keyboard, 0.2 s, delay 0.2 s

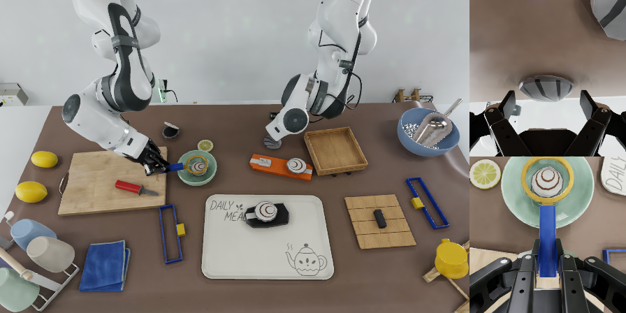R -216 805 535, 48 87 11, 24 -1 -97, 20. L 216 875 821, 11 71 70, -99 0 16, 88. Camera 891, 1 81 58, 100 -1 0

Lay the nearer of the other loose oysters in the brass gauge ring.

R> x20 L> x40
